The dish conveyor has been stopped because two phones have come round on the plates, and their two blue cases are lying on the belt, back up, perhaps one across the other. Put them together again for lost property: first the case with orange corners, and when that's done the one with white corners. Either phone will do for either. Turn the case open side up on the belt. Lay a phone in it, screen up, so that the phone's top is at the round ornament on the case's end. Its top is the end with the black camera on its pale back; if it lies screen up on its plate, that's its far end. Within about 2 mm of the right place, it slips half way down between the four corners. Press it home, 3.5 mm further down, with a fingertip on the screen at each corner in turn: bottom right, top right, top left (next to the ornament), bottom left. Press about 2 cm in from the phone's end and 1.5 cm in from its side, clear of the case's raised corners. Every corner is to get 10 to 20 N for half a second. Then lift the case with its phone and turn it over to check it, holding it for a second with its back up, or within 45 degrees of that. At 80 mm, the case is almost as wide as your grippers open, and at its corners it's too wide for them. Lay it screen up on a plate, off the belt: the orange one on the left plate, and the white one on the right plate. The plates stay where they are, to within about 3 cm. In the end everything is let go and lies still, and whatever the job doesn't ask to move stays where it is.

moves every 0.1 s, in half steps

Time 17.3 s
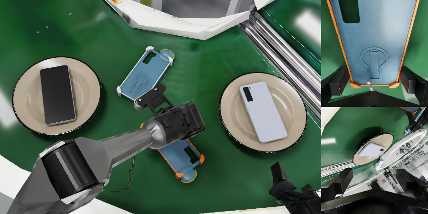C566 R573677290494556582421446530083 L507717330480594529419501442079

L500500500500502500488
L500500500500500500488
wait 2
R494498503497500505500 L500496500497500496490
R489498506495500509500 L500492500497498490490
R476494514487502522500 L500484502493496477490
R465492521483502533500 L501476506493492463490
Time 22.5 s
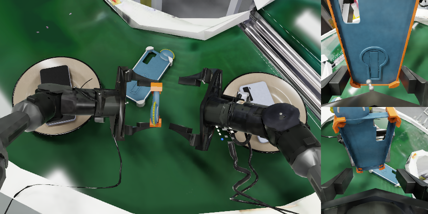C566 R514671328424552540518458589083 L505683332594531513499543410079

hold
hold
R491506495498504498500
R480510489498506498500
R466514489498506498500
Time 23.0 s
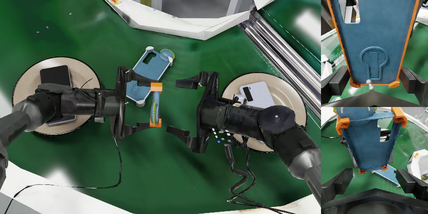C566 R512673327425553539518459589083 L505683332594531513499543410079

R458512492498508498500
R466506501498506498500
R475504508498506498500
R488498518
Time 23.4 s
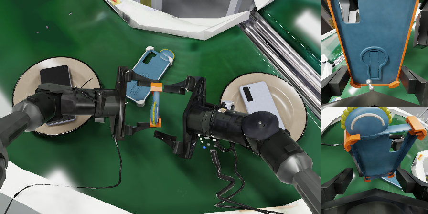C566 R506674325425553539519461590083 L505683332594531513499543410079

R498494527
R500492528503500495500
R501492524505498493500
R497494519505486489500
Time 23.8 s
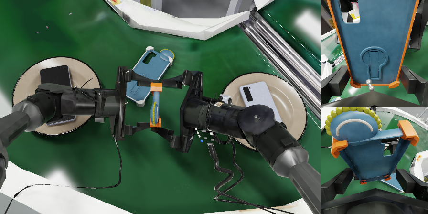C566 R505673328425554539518460590083 L505683332594531513499543410079

R494494515504476485500
R495496511502480486500
R501498508503486490500
R503498510501492492500
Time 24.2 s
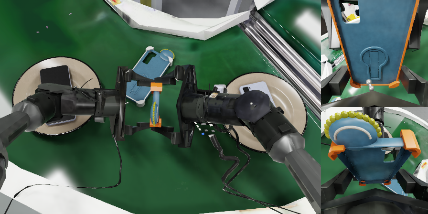C566 R503672328424558530505459591083 L505683332594531513499543410079

R505494507503496495500
R507492503
R507492505506504497500
R507492507506504499500
R507496505504504497500
R507500503
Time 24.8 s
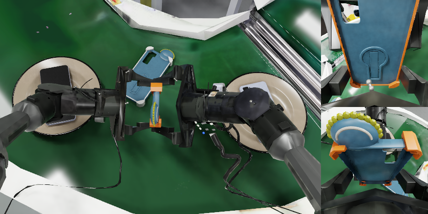C566 R503672327424559528502459591083 L505683332594531513499543410079

R507500503502502498484
R507500503502502498484
R505500503502502498489
R505500503502502498489
R507500503502502498489
R507500503
R505500503
R505500503
R505500503
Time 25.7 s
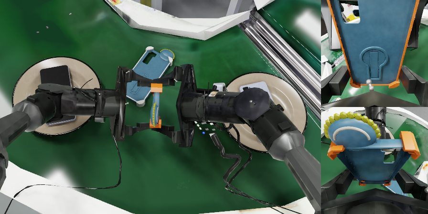C566 R503672327424559528502459591079 L505683332594531513498543410079

R505500503
R504500501
hold
L499500504
L499500504
L499500504
L499500504
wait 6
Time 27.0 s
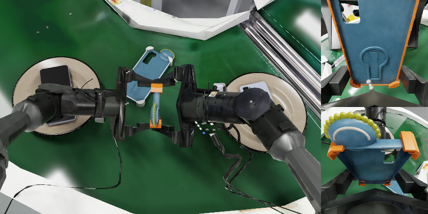C566 R503672327424559528502459591079 L505683332594531513498543410079

L501498504500498500514
L501498504500498500505
L499498504
R494496501
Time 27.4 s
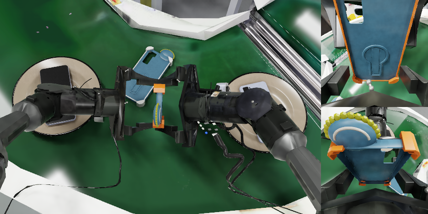C566 R505673328426560529501458591079 L505683332594531514499543410083

R490492497 L504498497
R490494497 L504498497
R490494497 L504498497
R492494497
R492494497 L496496501
R494496499 L488496500
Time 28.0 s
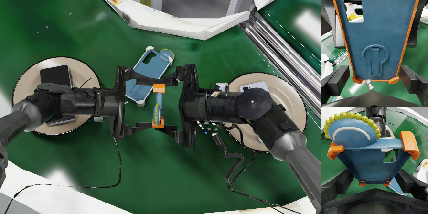C566 R505673328426560529502458591079 L505683333594531514499543410083

R494496499 L471496498
R496496499 L455496496502502500500
R497504496504496499490 L435504497505506509500
R501512494506492497490 L419514498509512521500
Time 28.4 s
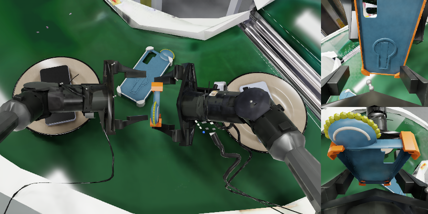C566 R503672328425559530502457590079 L497679337594528521507543410083

R497518494517482493490 L427532484516524538500
R495518495525474492490 L441548472518534554500
R493524493531468491490 L447556469521538564500
R491530493533466489490 L446560474522536566500
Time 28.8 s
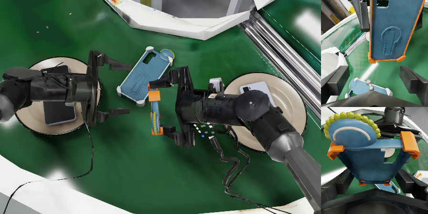C566 R502674327423557527488444582079 L489679339590540518494552415083

R491532493533466489490 L437562483522532570500
R491532493533464489490 L432564490524530571500
R491530491533464491490 L425564497524528571500
R490530489533462491490 L422562503527526573500
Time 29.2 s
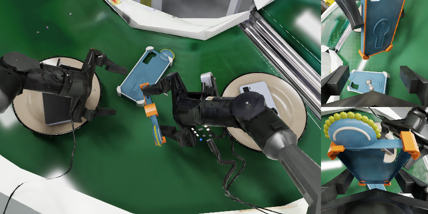C566 R501678326421557523469431565079 L483681339581558513471557423083

R490530489533462491490 L416562508527524573500
R490530487533462491490 L413560513529522573500
R490528487533462491490 L410558517531522574500
R488528486533462491490 L408556521533522576500
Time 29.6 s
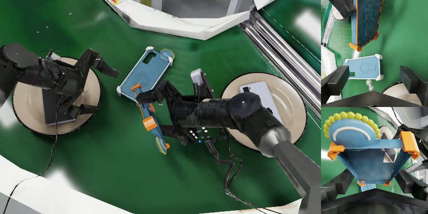C566 R499682325420557519454422543079 L475685340566574513451556433083

R488528484533462491490 L409552525533522576500
R488526484533462491490 L405548530535522576500
R488524484533460493490 L404544534537522575500
R488524484531460493490 L401538541539522575500
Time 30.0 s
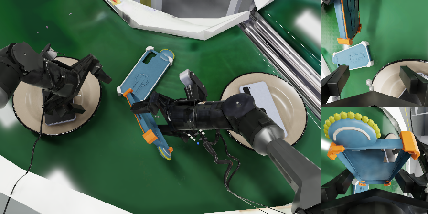C566 R498687324420559514443419517079 L468688341549586516433548444083

R486522484533460493490 L399534545541522577500
R486520484533460493490 L398530547543524577500
R486518484535460493490 L398526549543524577500
R486518484533458493490 L396526549543526577500
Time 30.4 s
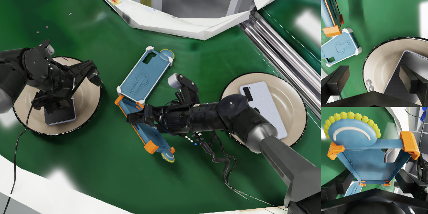C566 R496691323421560510439422490079 L460692343529593524419537455083

R486518484533458493490 L396524551544526579500
R488520484535458491490 L397520555546528578500
R487520482535458491490 L401530559545528576500
R489520481535458491490 L406538560545530574500
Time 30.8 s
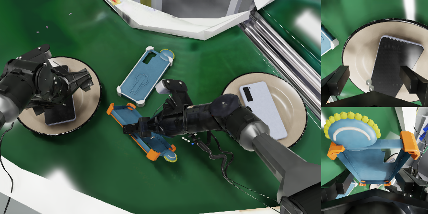C566 R494694322423563506440430462079 L450698344507594532410520462083

R490518483535458491490 L424526560541532563500
R490520483533460491490 L444508557536534553500
R490520485533460491490 L461494554530534542500
R490520485533460491490 L471490551526532537500
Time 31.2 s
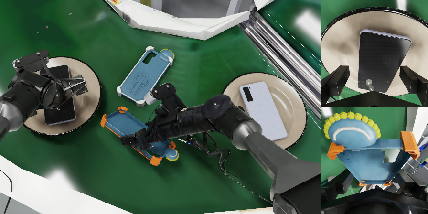C566 R492698320425566502447443437079 L444701345496592538407511464083

R490520487535460491490 L475488548523532535500
R490520487535460491490 L476488546523532533500
R492522489535460491490 L476488546523532533500
R492522489537462491490 L476488546523532533500
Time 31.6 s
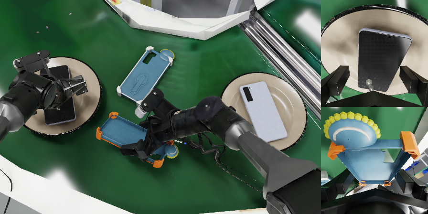C566 R490702318428570500461459418079 L444702346495592540407510466083

R493522491537462491490 L478486544521530531500
R493522491537462491490 L477484538518526528500
R493522491535462491490 L476484530514522526500
R493522491535462491490 L475486524512518525500
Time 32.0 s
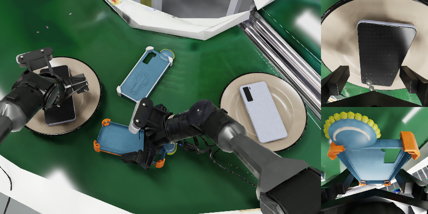C566 R489706317432573500478479405079 L444701349494589545404508472083

R495526493529468492490 L476488518507514521500
R497528496523476493490 L480490513507512519500
R500528498518482495490 L483492509504510516500
R500524498512486496490 L487494508504506512500
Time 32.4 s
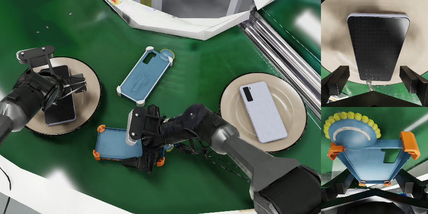C566 R488710317434575501491493401079 L442701351491588547403502477083

R501522496510488497490 L493496505501504508500
R501518494506490497490 L496496503
R501518492508490497490
R501518492508488497490
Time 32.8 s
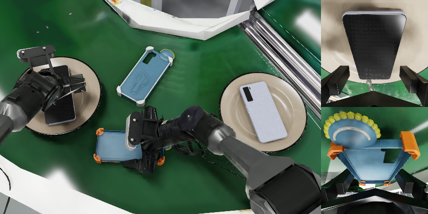C566 R487713317435576501496499400079 L441700351489587548402500478083

R503516492506490497490
R503510492502494500490
R505506493
R505502493
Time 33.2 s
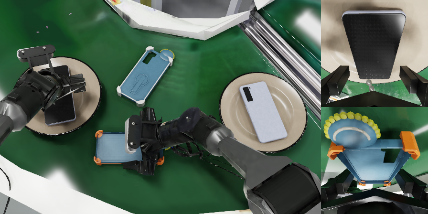C566 R487714317435576502500502400079 L441700351489587548402500478083

R505502493
R505502493
R505502493
R503500495
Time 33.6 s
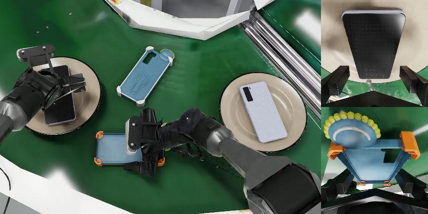C566 R487714316436576501500501400079 L441700351489587548402500478083

hold
hold
hold
hold
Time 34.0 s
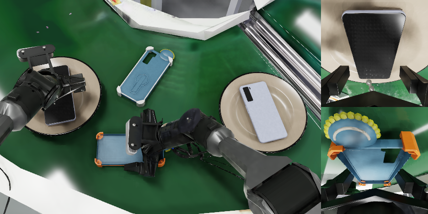C566 R487715316436576501500501400079 L441700351489587548402500478083

hold
hold
hold
R500510500
R500522498498500498490
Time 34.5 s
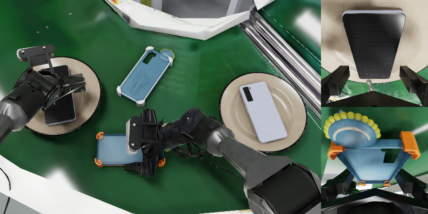C566 R487715316435576500500501400079 L441700351489587548402500478083

R502526498
R502530498
R500518500
R501506504502500498490
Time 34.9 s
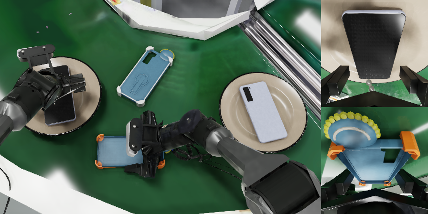C566 R487717315435576499500499400079 L441700351489587548402500478083

R501506504502502498514
R501506504502502498506
R501506504
R501506504
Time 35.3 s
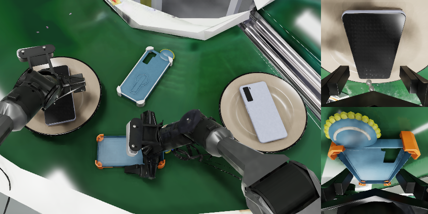C566 R487717315435576499500500400083 L441700351489587548402500478083

R501506504
R501506504
R500506502
R500506500
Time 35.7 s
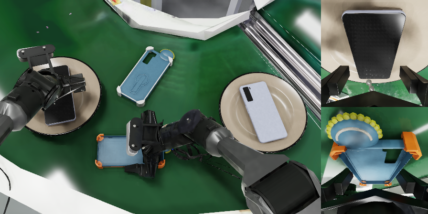C566 R487717316436576501500500400083 L441700351489587548402500478083

R500496500
R498484498502498500500
R500472498
R500458500502500502500
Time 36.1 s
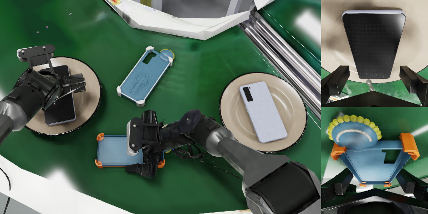C566 R488717316437577501499500400083 L441700351489587548402500478083

R516450500502510502500
R534450495501518504500
R560454493500528502500
R576460497500538502500
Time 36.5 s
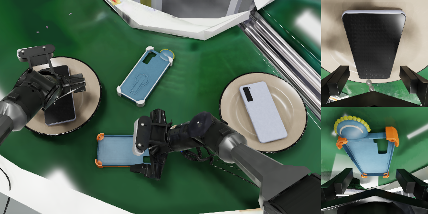C566 R494709314437577507490501401083 L441700351489587548402500478083

R567466502500536502500
R567466504500538502500
R573464504500540502500
R567470504500536502500
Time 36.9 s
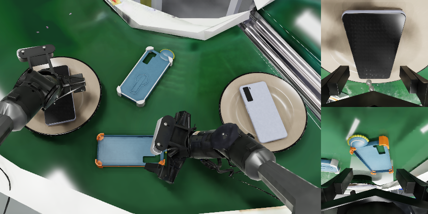C566 R505702313439576520470501404083 L441700351489587548402500478083

R570470506500538502500
R576470505500540502500
R569476504500536502500
R573476504500536500500
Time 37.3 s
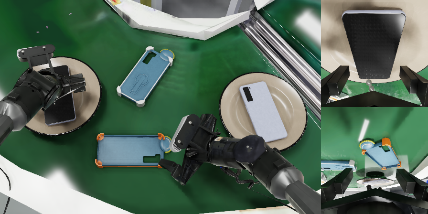C566 R514696313441575531454500411083 L441700351489587548402500478083

R579474505500538498500
R574480506499536496500
R576480507499538496500
R582478508501540496500
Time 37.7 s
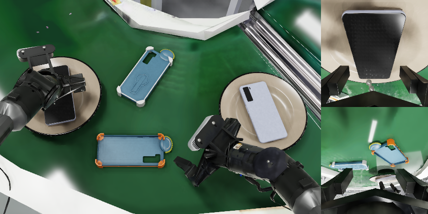C566 R525689311448575541437499422083 L441700351489587548402500478083

R576480509502536498500
R579478513504538497500
R583476512504542497500
R577480513501538496500
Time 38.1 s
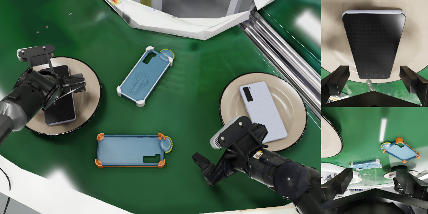C566 R536684310456574551423498436083 L441700351489587548402500478083

R581478515501540496500
R583476514501540496500
R577478515504538497500
R571480516504534497500
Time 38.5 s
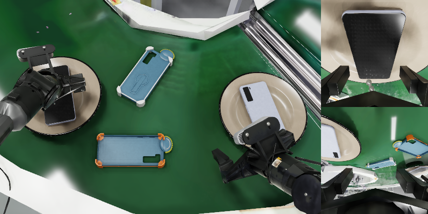C566 R546679309465575557413497450083 L441700351489587548402500478083

R563482519505530495500
R555484520505526495500
R548484523505522495500
R542484526507520495500
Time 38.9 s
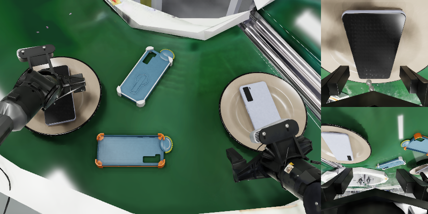C566 R554677307474576560407497463083 L441700351489587548402500478083

R533486530509514495500
R529486530510512497500
R527486532510512497500
R529484530509512495500
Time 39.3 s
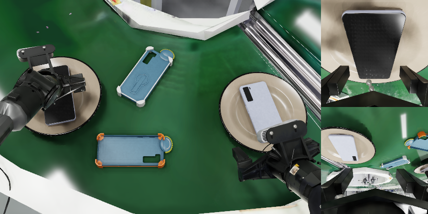C566 R557675307477576561405496468083 L441700351489587548402500478083

R529484530509512495500
R529484532509512495500
R525486533509510495500
R519488534511506494500
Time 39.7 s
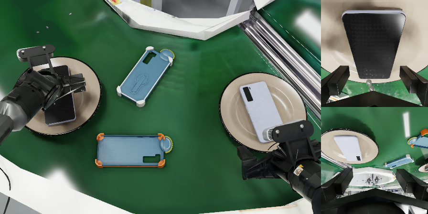C566 R559674306479576561404496472083 L441700351489587548402500478083

R515490532511504494500
R513492533511504494500
R513492534509504495500
R513494534509504495500
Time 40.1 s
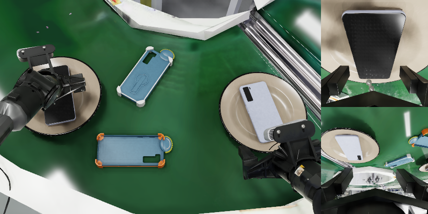C566 R560674307480576562404497473083 L441700351489587548402500478083

R511494533509502495500
R508496525508502497500
R507494517506502497500
R503496510
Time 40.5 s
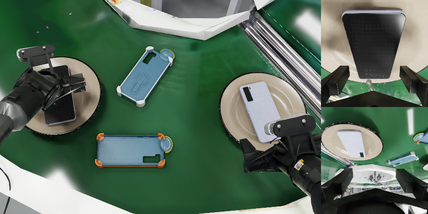C566 R561673310482574565403499474083 L441700351489587548402500478083

R501498504
hold
hold
hold
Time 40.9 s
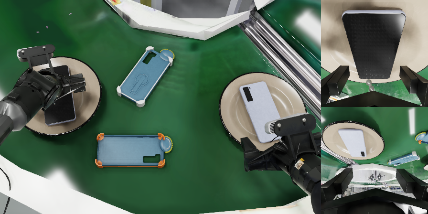C566 R561673311483574565403500474083 L441700351489587548402500478083

L500508500
L500514498
L500522498
L500526498
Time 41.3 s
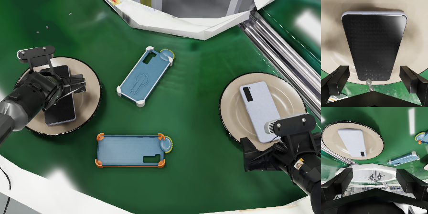C566 R561673310483574565403500474083 L441702351489587548403500477083

L501528496
L501522496
L501520496
L502520498
